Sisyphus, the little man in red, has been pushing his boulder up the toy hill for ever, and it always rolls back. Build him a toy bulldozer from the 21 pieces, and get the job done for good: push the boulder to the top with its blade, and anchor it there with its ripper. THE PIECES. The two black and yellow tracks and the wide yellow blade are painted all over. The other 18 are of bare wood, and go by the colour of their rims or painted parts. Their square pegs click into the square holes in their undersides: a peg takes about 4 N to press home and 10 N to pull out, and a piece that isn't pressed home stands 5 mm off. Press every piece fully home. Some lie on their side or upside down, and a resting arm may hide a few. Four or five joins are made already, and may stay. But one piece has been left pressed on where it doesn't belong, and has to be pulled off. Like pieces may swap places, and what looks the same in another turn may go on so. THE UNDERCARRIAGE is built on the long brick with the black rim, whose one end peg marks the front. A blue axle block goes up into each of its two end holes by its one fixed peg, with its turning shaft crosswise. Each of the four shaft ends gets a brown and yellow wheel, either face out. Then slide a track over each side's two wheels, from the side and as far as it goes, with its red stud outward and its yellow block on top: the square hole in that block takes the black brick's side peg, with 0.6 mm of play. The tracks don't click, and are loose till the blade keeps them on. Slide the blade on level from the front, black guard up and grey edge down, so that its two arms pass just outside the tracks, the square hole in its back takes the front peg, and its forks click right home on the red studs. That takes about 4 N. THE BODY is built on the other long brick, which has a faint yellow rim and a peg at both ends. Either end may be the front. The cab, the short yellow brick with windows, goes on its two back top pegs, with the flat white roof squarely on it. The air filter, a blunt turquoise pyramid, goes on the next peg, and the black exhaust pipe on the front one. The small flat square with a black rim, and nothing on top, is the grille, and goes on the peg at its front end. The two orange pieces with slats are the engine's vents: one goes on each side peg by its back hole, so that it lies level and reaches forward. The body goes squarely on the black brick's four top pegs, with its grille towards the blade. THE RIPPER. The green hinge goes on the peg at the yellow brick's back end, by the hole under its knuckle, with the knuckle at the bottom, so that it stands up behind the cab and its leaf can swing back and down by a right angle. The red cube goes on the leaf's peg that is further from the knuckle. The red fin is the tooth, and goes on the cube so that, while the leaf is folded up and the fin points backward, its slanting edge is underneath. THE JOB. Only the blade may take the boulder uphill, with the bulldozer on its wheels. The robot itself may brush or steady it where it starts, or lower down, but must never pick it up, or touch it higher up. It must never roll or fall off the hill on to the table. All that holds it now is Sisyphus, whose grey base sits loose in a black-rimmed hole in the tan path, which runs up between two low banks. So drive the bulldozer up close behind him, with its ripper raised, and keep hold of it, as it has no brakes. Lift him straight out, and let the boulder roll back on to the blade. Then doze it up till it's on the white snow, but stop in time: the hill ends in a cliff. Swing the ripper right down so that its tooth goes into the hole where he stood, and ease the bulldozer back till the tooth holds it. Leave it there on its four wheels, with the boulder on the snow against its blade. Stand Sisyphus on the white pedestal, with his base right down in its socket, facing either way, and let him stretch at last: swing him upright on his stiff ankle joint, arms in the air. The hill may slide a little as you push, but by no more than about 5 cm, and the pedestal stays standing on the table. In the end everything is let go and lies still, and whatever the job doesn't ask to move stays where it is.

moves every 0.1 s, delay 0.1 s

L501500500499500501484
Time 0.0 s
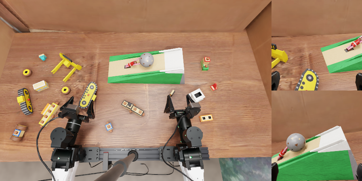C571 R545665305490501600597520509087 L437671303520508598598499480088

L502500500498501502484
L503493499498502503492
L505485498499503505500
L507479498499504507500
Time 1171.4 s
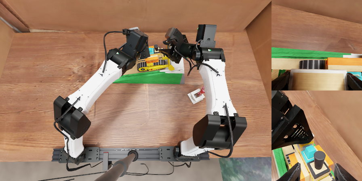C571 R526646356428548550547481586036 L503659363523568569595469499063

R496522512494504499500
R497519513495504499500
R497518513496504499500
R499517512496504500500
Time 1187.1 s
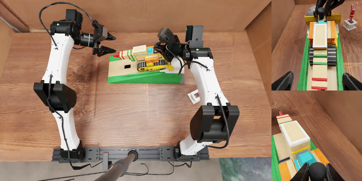C571 R521654361430550550550485585017 L475651360592539504502506400057

L498539504494504493500
L499534504495503493500
L500529501493502494500
L501532501492502494500
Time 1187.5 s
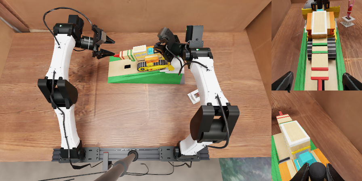C571 R521654361430550550550485585017 L473658361593537501498506400057

L501535501491502495500
L501536500490501495500
L501536500489501496500
L501533500489501496500
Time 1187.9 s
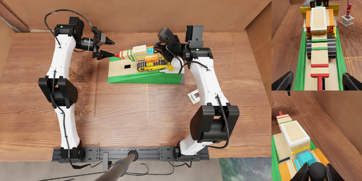C571 R521654361430550550550485585017 L473661361593536499497505400057

L501528500492501496500
L501526501493500496500
L501525500493500496500
L501526499491500496500
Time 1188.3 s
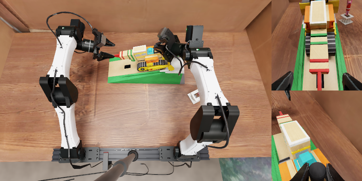C571 R521654361430550550550485585017 L473664361593535498497504400057

L502521499492500496500
L502519499492500496500
L502519499492500496500
L502519499492500496500
L502519499492500496500
L502519499492500496500
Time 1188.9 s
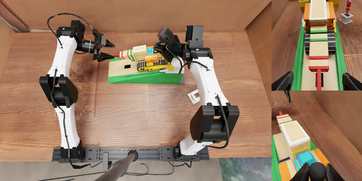C571 R521654361430550550550485585017 L472665361594535498497503400057

L502518500493500496500
L502515500495500497500
L501510501497500498500
L500504500
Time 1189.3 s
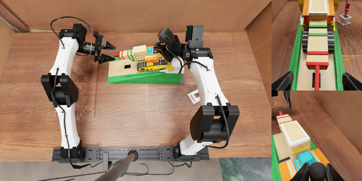C571 R521654361430550550550485585017 L473669361594533496497498400057

L500503501
L500504501
L501504501
L501504501
L501503500
L501503500
L501503500
L501504500
L501504500
L502500500
L504496499501500500500
L507496499
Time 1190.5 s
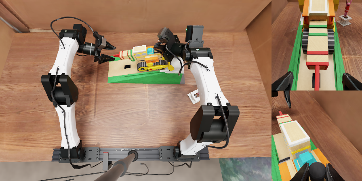C571 R521654361430550550550485585017 L473669361595532497497498400057

L510496498500500499500
L514492496500501498500
L517490495
L521487494
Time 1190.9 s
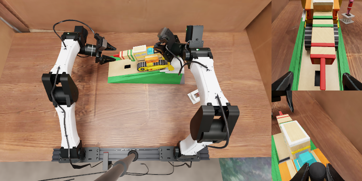C571 R521654361430550550550485585017 L473674363595531498498498400057

L523484493
L522481493
L520479493
L517480493
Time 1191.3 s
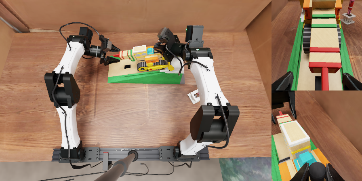C571 R521654361430550550550485585017 L479676363595530497497499400057

L512483494
L509486495499500500500
L507488495
L506490496500500500500
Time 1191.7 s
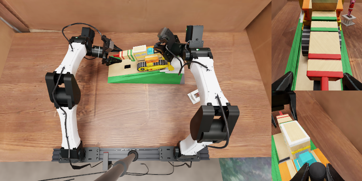C571 R521654361430550550550485585017 L481677362595530497498496400057

L507488495
L507485496
L507484495
L506483496
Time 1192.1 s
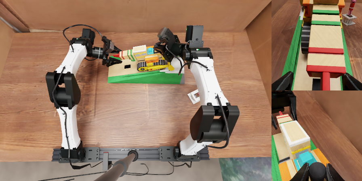C571 R521654361430550550550485585017 L481679362595530497498494400057

L506483496
L507482496503501500500
L507482496503501500500
L507482496503502500500
L507482496503502500500
L507481497504501500500
L507481499505501500500
L507482497504501500500
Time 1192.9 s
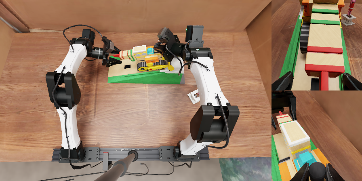C571 R521654361430550550550485585017 L481679362595530497499493400057

L507482497503502500500
L507482497503502500500
L507481498504501500500
L507481500506501500500
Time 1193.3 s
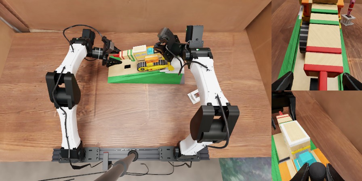C571 R521654361430550550550485585017 L481679361595530496498492400057

L507482498505501500500
L507482497504501500500
L507482497504501500500
L507483496503501500500
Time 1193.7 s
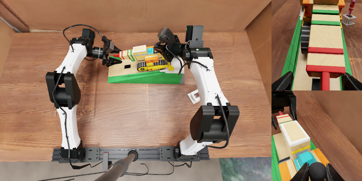C571 R521654361430550550550485585017 L481679362595530497499494400057

L507483496503502500500
L507482496503502500500
L511467493507503500500
L515453490511504500500
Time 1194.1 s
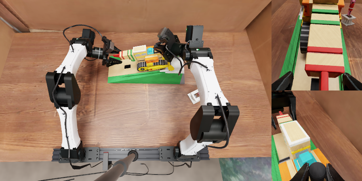C571 R521654361430550550550485585017 L481679362595530496498493400057

L515453491511504499500
L512456494511503499500
L507471498508502500500
L504483500506501500500
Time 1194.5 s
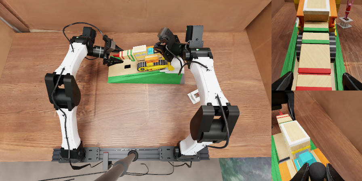C571 R521654361430550550550485585017 L483674360595530495496496400057

L503487501505501500500
L503491501503501500500
L502493501
L502496502503501500500
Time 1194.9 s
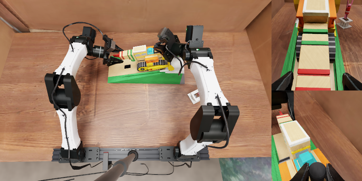C571 R521654361430550550550485585017 L483674360595530495496496400057

L502498503502500500500
L502501503
L502501502
L502501501
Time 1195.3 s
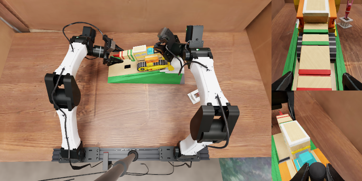C571 R521654361430550550550485585017 L483674360595530495496498400057

L502502500
L502502500
L502502500
L502502500
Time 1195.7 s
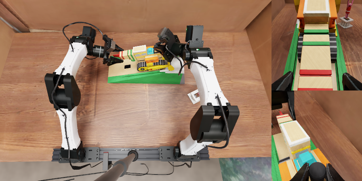C571 R521654361430550550550485585017 L483673360595530496496498400057

L502502500
L502502500
L502502500
L502502500
L502502500
L502502500
L501502500
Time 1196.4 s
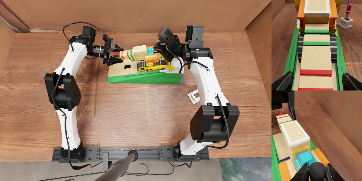C571 R521654361430550550550485585017 L483673360595530496496498400057

L501501500499500501495
L501501500499500501495
L501501500499500500495
L500501500500500500495
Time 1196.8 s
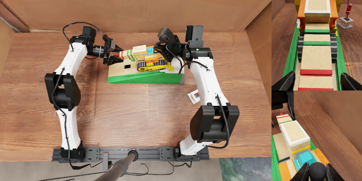C571 R521654361430550550550485585017 L483674360595530496496497400052

L500501500500500501495
L500501500500501501495
L500501500500501500495
L500500502501500500495
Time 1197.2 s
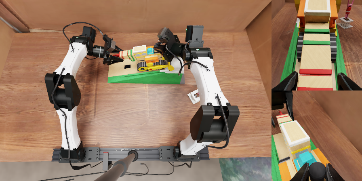C571 R521654361430550550550485585017 L483674360595530495496495400045

L501497502503500500495
L501495501503501500495
L501496500502501500495
L500495500502500500495
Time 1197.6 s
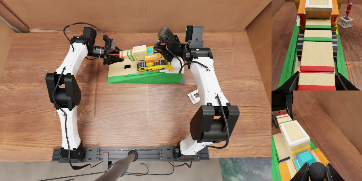C571 R521654361430550550550485585017 L483675360595530495496495400038

L500495501503500500495
L501495500502501500495
L501496499501501500495
L501495500502501500495
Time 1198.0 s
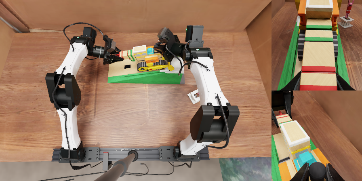C571 R521654361430550550550485585017 L483675360595530495496496400032

L500495500502500500495
L500495501502500500495
L501495499501501500509
L501495499
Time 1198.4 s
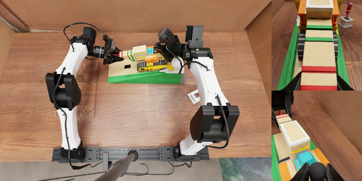C571 R521654361430550550550485585017 L483675360595530495496496400031

L501495500
L500495501
L500495501
L501495501
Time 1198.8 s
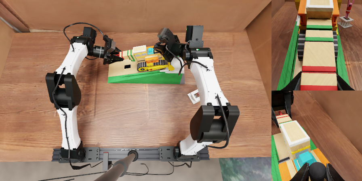C571 R521654361430550550550485585017 L483675360595530495496495400031

L501495501
L501495501
L501495501
L501495501
L500495501
L500495501
L501495501
L501495501
L496510501501498504500
L492524501500496508500
L491531499498496510500
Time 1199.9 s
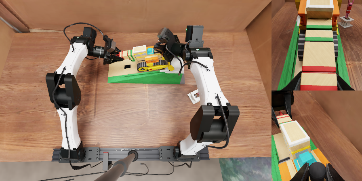C571 R521654361430550550550485585017 L483676361596529495496496400032

L492530498497496512500
L492525500499497511500
L494527500499498509500
L495530500499498509500
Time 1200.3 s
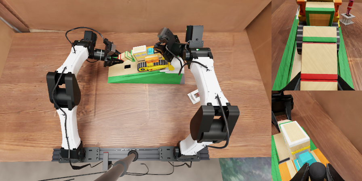C571 R521654361430550550550485585017 L482681360595530496497495400032

L498533499499499508500
L500536499498499508500
L504538499498499508500
L506540499497499507500
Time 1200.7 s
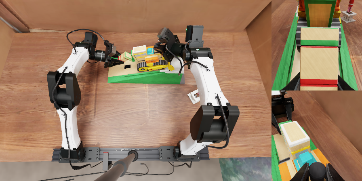C571 R521654361430550550550485585017 L483684360596529497497498400032

L509539498496499507500
L511538498496499506500
L513534497496499506500
L514530497496499506500
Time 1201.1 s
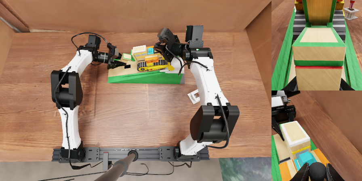C571 R521654361430550550550485585017 L486689361596529496496500400032

L515528497496499506500
L516526496496500505500
L515523496497500505500
L515521497497499505500
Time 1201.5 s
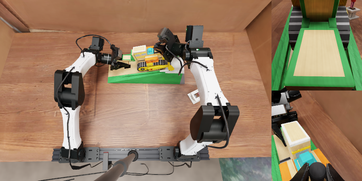C571 R521654361430550550550485585017 L490692361596528496496499400032

L514519497497499505500
L513517496497499505500
L510516497498499505500
L508515497498499505500
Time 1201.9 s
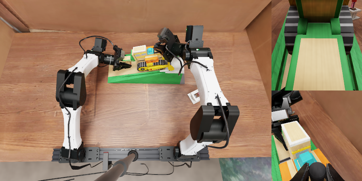C571 R521654361430550550550485585017 L493693360596527496496499400032

L506514497498499505500
L506514497499500505500
L506514497499500505500
L506514497499500505500
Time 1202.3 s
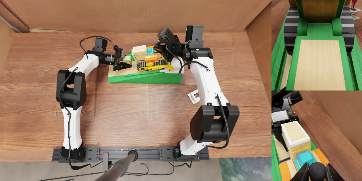C571 R521654361430550550550485585017 L493693361596527496496498400032

L504513499499499505500
L501512500500499505500
L499511502500498505500
L497510503500497505500
L495510504500497505500
L496510504500497505500
L497510503500498505500
L497510503500498505500
L498510503500498505500
L498510503501498505500
L498510503500498505500
L498510503500498505500
L497510503500498505500
L498510503500498505500
L498510503501498505500
L498510503501498505500
L497510503500498505500
L498510503500498505500
R497501500 L501510498499499505500
R493503500 L504509493499500506500
R488504500 L499511494499500506500
R483506500 L494512496500499505500
R485506499 L495511498501500505500
R486506499 L495511497501500504500
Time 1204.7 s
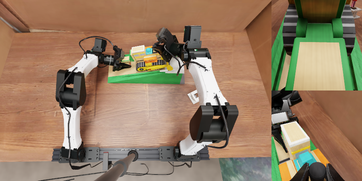C571 R519655361430550551551486585017 L492694360596528496497497400032

R486506499 L496510497502501504500
R489505499 L499509497502501503500
R491504499 L503508498502501503500
R494503499 L505508497501501502500
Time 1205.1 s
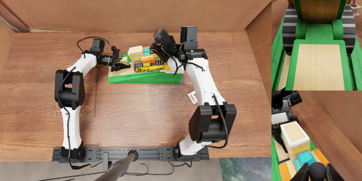C571 R516655362429550550551485585017 L490695360596529496497497400032

R494503499 L505508496
R494503499 L505508496
R494503498 L505508496
R495503498 L506508495
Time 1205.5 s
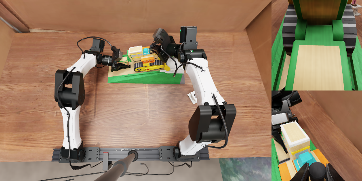C571 R516655362430550551551486585017 L489695360595530497498497400032

R496502498 L507507495
R497502498 L504506496
R497502498 L502505498500501502500
R497502498 L500504499501500502500
R497502498 L498503502
R498502498 L497503501
R498502498 L497503501
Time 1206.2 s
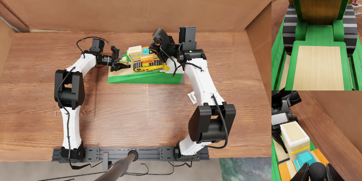C571 R515656362430550551551485585017 L489695361595530497498497400032

R499501499 L499502502
L500502502
L501502502
L501502502
L501502502
L501502502
L501502502
L501502502
L501502502
L501502502
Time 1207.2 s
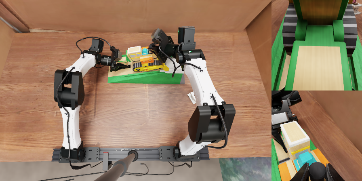C571 R514656362430550551551485585017 L488695360595530497498497400032

L501502502
L500502501
L500502501
L500501501501499501525
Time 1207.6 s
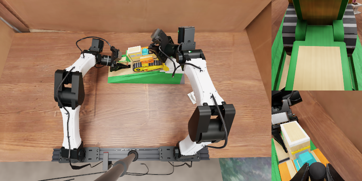C571 R514656362430550551551485585017 L488695360595530497498497400032

L500499500500500500525
L498499499499500500513
L497498499
L491495501
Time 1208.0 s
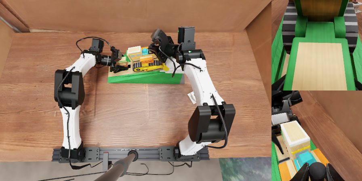C571 R514656361430550551550484585017 L488696360595531497498496400056

L487491502
L479487504504500499500
L472485506505500498500
L478487507507500498500
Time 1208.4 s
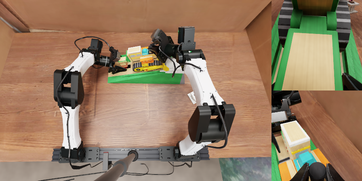C571 R514656361430550551550484585017 L485696359594533495497491400056

L481487507508500497500
L484487504506501497500
L484486504505501497500
L485488506506500497500
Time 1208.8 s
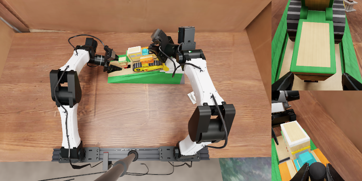C571 R514656361430550550550485585017 L479694359594533495497492400056

L487488505506500497500
L489489504505500497500
L489489504504500497500
L488489504504499497500
